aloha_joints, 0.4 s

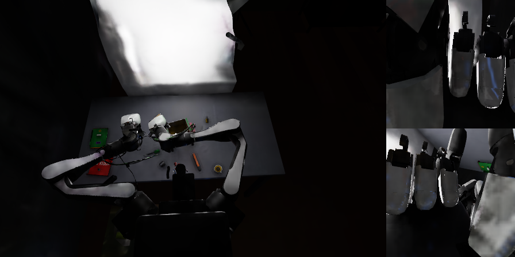R joints -7 -103 51 -69 -73 11, 357 102 162, -10 27 -96, -94 -34 0, 35, tips 39 104 71, 42 44 77, 24 76 9, 40 74 -4, 55 73 -17. L joints 8 -37 27 -111 -64 152, 376 215 181, 17 -53 -83, 95 31 -1, 0, tips 34 -83 67, 32 -56 70, 19 -71 12, 33 -72 -1, 47 -71 -13. Camera -169 -33 1194, 48 -3 -88, -4 -100 1
[0.146, -0.652, 0.472, -1.945, -1.115, 2.657, 0.00, 0.034, -0.083, 0.067, 0.032, -0.056, 0.070, 0.019, -0.071, 0.012, 0.033, -0.072, -0.001, 0.047, -0.071, -0.013, -0.114, -1.800, 0.889, -1.213, -1.281, 0.186, 0.36, 0.039, 0.104, 0.071, 0.042, 0.044, 0.077, 0.024, 0.076, 0.009, 0.040, 0.074, -0.004, 0.055, 0.073, -0.017]

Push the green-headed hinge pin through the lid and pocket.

[0.095, -0.596, 0.461, -1.981, -1.281, 2.696, 0.00, 0.034, -0.083, 0.067, 0.032, -0.056, 0.070, 0.019, -0.071, 0.012, 0.033, -0.072, -0.001, 0.047, -0.071, -0.013, -0.259, -1.968, 1.008, -1.354, -1.317, 0.270, 0.43, 0.039, 0.104, 0.071, 0.042, 0.045, 0.077, 0.024, 0.076, 0.009, 0.040, 0.074, -0.004, 0.055, 0.073, -0.017]
